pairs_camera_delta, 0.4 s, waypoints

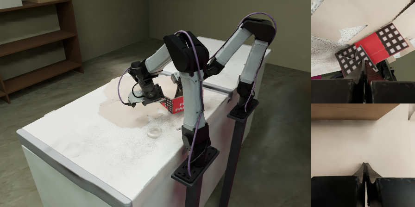R 103 -28 1261, -78 57 27, -37 -76 53, 0. L 32 -13 1165, 21 47 85, -25 -82 52, 0. Camera 651, 0 -86 -52

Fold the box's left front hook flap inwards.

R: position x=+5 y=+5 z=+2 rotation rx=-0.5 ry=+1.2 rz=-1.0 | L: position x=+4 y=-1 z=-1 rotation rx=+0.0 ry=+1.0 rz=-0.5
